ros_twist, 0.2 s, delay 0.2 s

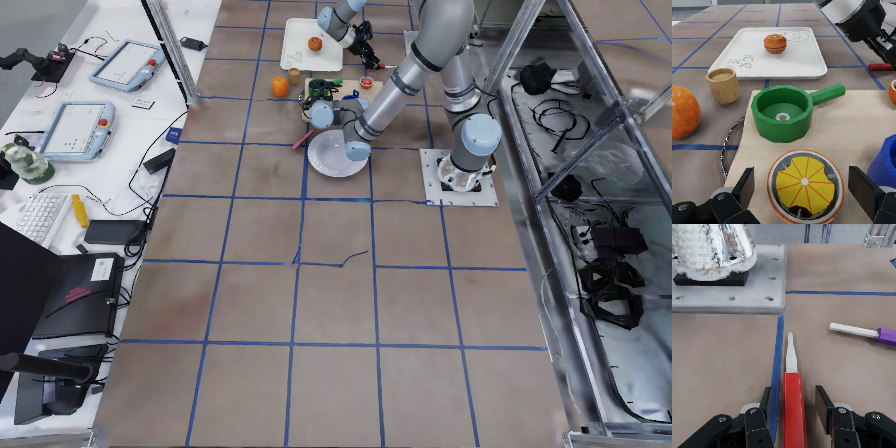R 263 -225 22, -76 -3 -65, -4 100 0, 41. L 497 66 54, 1 -83 -56, -100 -1 0, 81. Camera 462 1122 1000, -2 -48 -88, -100 -1 3

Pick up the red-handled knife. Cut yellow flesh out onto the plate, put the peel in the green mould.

right_twist: {linear: {x: 0.001, y: 0.002, z: 0.008}, angular: {x: 0.02, y: -0.01, z: 0.00}}
right_gripper: {position: 0.000}
left_twist: {linear: {x: -0.001, y: 0.001, z: 0.003}, angular: {x: 0.02, y: -0.01, z: -0.01}}
left_gripper: {position: 0.040}
